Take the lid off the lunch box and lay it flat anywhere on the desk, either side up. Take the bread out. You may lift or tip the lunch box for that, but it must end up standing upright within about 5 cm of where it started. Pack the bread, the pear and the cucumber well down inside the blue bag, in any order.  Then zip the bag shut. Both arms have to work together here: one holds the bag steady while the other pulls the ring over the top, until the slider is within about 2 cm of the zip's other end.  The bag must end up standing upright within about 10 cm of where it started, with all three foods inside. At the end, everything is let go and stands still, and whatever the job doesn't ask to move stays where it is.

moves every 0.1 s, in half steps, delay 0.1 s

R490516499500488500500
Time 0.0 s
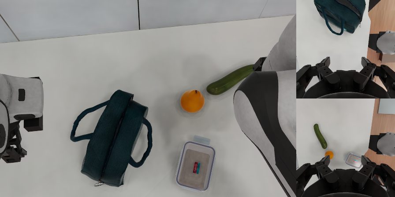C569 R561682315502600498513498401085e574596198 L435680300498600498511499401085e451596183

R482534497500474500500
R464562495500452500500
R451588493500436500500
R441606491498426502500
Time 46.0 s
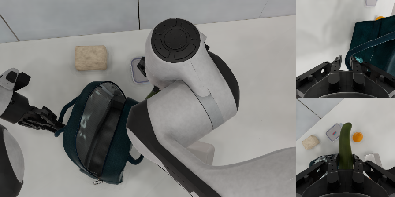C569 R504689328497598520587512453037e566589221 L439735318568571480572430496024e437601262

R368458383487458520490
R366468383487458520490
R364476385487458522490
R374514398487464518490
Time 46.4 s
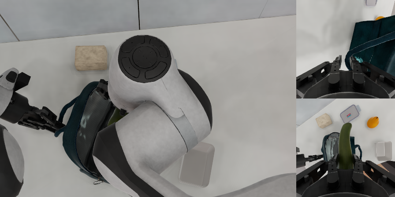C569 R482684313484598514593519469037e568589220 L439735318568571480572430497024e437601262

R382548412488470514490
R422600452491480509490
R460636486491486505490
R493660509493492503490
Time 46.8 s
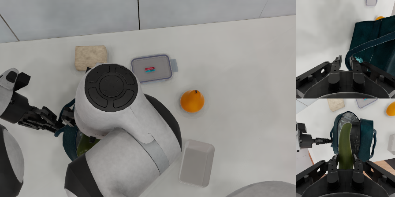C569 R468690304479597510595523478037e565588225 L439735318568571480572430497024e437601262

R513668518493494503490
R520656515496494501490
R523640511498494500490
R523624507500494500490
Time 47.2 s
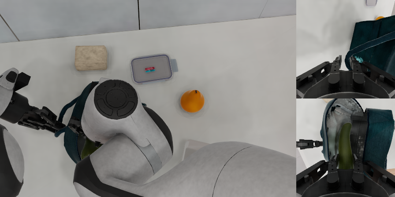C569 R467715306477597507595524478037e556589241 L439735318568571480572430497024e437601262

R521614505500494500490
R520590503500494500490
R518568503500494498490
R518536503
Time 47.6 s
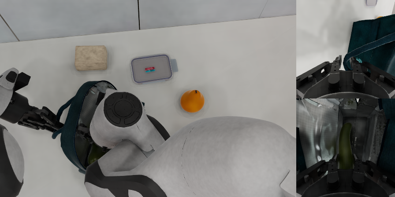C569 R468732307477597506595524479037e549593254 L439735318568571480572430497024e437601262

R516512504
R512498502
R514496500
R514496500
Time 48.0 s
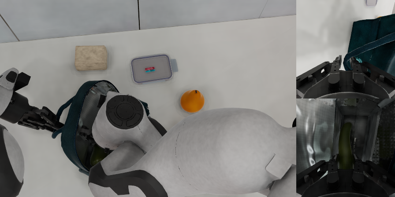C569 R468735308477597506595524480037e547595258 L439735318568571480572431497024e437601262

R514496500
R514496500
R514496500
R514496500
R514496500
R512496498
R511496496
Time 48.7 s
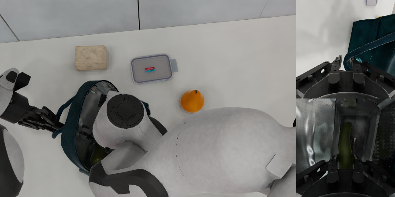C569 R469735308477597506595524479037e547595258 L439735318568571480572431497024e437601262

R509496495
R509496493
R507496493
R507496493
R507496493
R507496493
R507496493
R507496493
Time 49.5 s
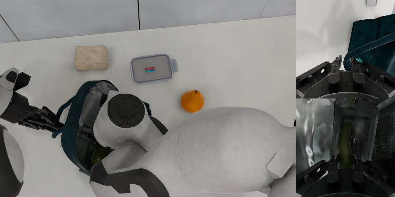C569 R469736308477597506595524480037e547595258 L439735318568571480572431497024e437601262

R507496495
R505496495
R503496496
R500496498
